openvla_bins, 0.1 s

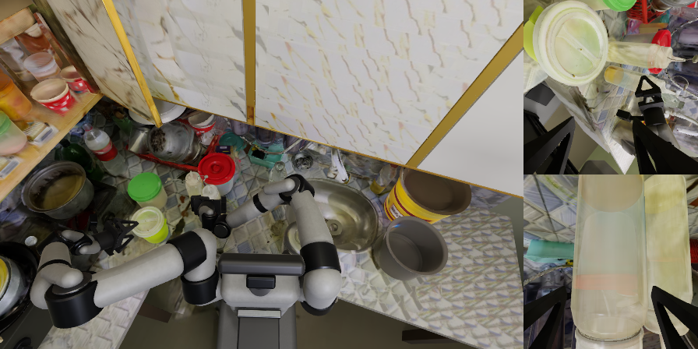R -205 96 1118, 1 -34 94, -100 -3 -1, 89. L -451 195 954, 46 -13 88, 43 -83 -35, 59. Camera 1167, 2 -54 -84

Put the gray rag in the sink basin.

127 129 127 128 128 128 255 128 128 128 128 128 128 171
